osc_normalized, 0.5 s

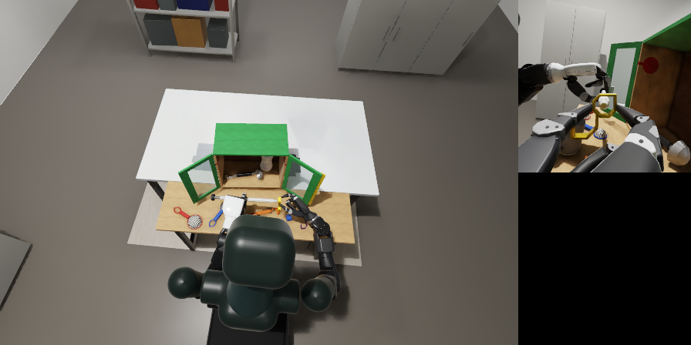R 390 -99 192, -3 97 22, 99 -1 17, 27, tips 21 70 204, 17 117 202, 3 69 135, -20 76 137, -43 84 138. L 395 60 172, 74 -39 -55, 61 5 79, 15, tips 7 93 183, 9 131 179, 20 97 133, 42 104 129, 65 111 125. Camera -82 -16 1277, 49 2 -87, 9 -100 2

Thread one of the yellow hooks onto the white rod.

[0.005, 0.255, -0.037, 0.000, 0.000, 0.000, 0.99, 0.000, 0.000, 0.000, 0.000, 0.000, 0.000, 0.000, 0.000, 0.000, 0.000, 0.000, 0.000, 0.000, 0.000, 0.000, 0.000, 0.000, 0.000, 0.000, 0.000, 0.000, 1.00, 0.000, 0.000, 0.000, 0.000, 0.000, 0.000, 0.000, 0.000, 0.000, 0.000, 0.000, 0.000, 0.000, 0.000, 0.000]
